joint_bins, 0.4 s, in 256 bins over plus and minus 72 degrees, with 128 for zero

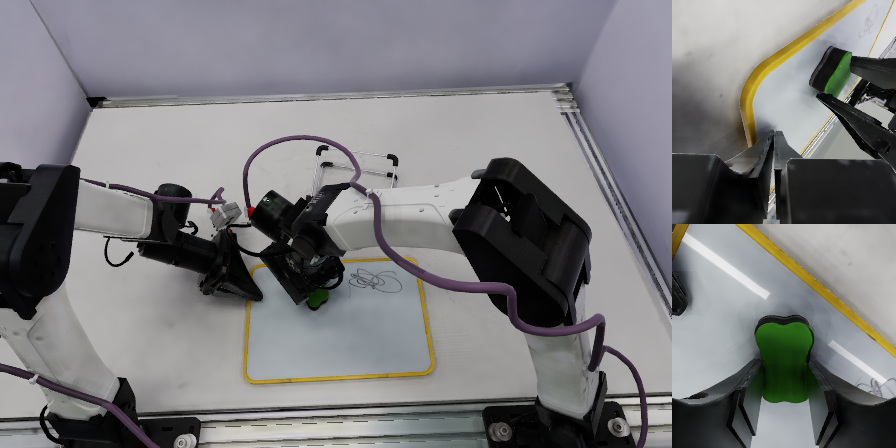R joints 57 117 82 -35 6 16, 236 46 22, 27 22 -94, 64 -77 0, 32. L joints -7 107 46 -23 51 -12, 237 140 15, -2 -79 -61, 4 -61 79, 0. Camera -125 -4 719, 58 0 -82, -3 -100 -2

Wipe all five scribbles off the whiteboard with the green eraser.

123 119 114 134 126 123 0 128 128 128 128 128 128 0
